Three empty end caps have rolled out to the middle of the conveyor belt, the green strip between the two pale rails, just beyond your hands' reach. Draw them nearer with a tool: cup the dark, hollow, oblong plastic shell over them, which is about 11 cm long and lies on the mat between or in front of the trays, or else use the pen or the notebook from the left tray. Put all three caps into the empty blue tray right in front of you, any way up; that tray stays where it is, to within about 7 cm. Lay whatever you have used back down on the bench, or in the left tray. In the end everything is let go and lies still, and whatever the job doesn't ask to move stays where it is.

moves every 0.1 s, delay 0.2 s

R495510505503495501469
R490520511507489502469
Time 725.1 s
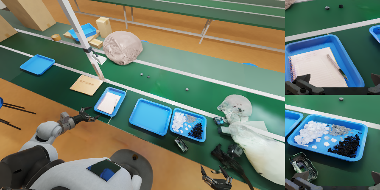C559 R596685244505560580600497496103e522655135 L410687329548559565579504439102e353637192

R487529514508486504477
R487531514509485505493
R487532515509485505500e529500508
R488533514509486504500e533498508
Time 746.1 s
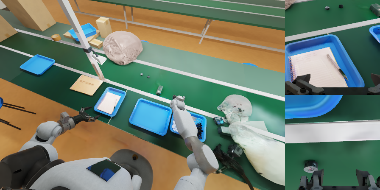C559 R588723379530572563410499543055e567645246 L410687329548559565579504439102e353637192

R515500497499500501500
R513500497
R514500497498501500500
R510501497
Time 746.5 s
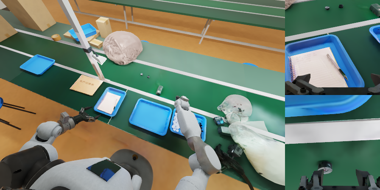C559 R592724377529573562410499543055e568644246 L410687329548559565579504439102e353637192

R507499499
R506500499
R508500498
R508500498499501501500
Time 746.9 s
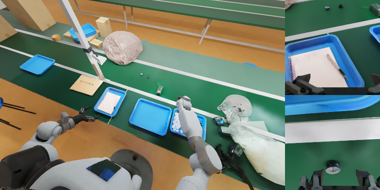C559 R595725377529574561410499544055e569643246 L410687329548559565579504439102e353637192

R507500498
R504499500
R501498501
R501498501
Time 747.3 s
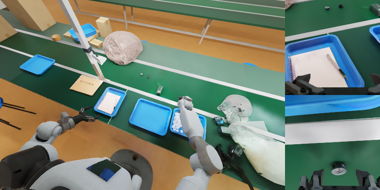C559 R598725376529575560411499545055e569642246 L410687329548559565579504439102e353637192

R501498501
R501499501
hold
hold
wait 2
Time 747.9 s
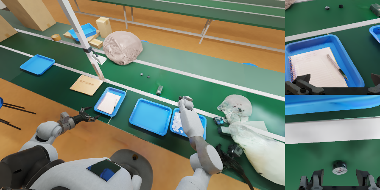C559 R598725376529575560411499545055e568642247 L410687329548559565579504439102e353637192

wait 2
R503505506
R506510513
R507509511
R507506505
R506503502500500499460
R503501501500500499460
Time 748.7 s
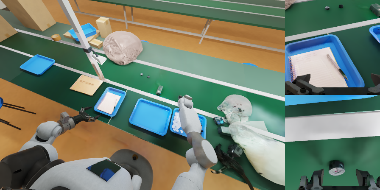C559 R599728380528575560410498544055e565641251 L410687329548559565579504439102e353637192

R502500500500500499460
R501499500500500499474
R501499500500500499474
R501499500500500499474
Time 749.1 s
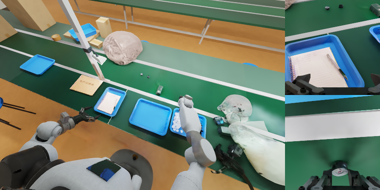C559 R600728380529575560411498545026e564641252 L410687329548559565579504439102e353637192

R496492497
R491485495
R484479493
R481476491
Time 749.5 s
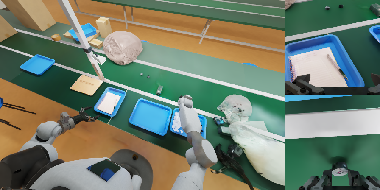C559 R599726380530574560411500545026e565641251 L410687329548559565579504439102e353637192

R483478493
R485483495
R491492497e507495496
R496498498e504495499
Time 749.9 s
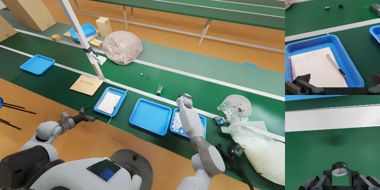C559 R593716376530574560411500545026e571641245 L410687329548559565579504439102e353637192

R501500499
hold
hold
hold
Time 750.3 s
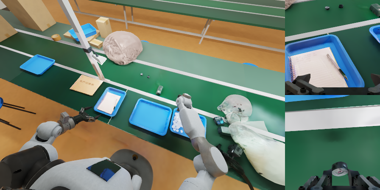C559 R592716376529575560410499544026e572640243 L410687329548559565579504439102e353637192

R489500491500498500490
R477499482500496500490
R468501477500495501490
R466500478500495501490
R466499479500495501490
R477500486500497501490
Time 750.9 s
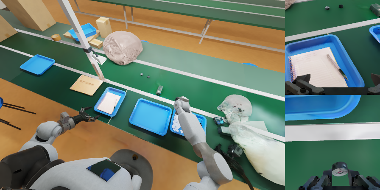C559 R584716369527575561409500540026e575642237 L410687329548559565579504439102e353637192

R478500485500497500490
R474499481500496500490e508497486
R467500478500495501490e509497484
R477500484500496500490
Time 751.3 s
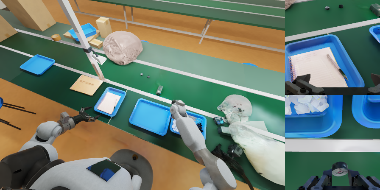C559 R575715362524575562407500536026e577643231 L410687329548559565579504439102e353637192

R477500484500496500490
R474501480500496500490
R468501477500495500490
R477500484500497500490
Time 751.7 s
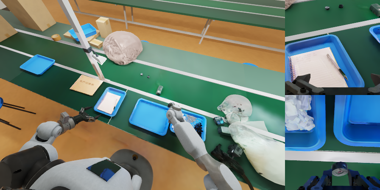C559 R564715354520574564405499530026e580642225 L410687329548559565579504439102e353637192

R477500484500497500490
R473501480500496500490
R467503476499495501490
R478502484499497501490
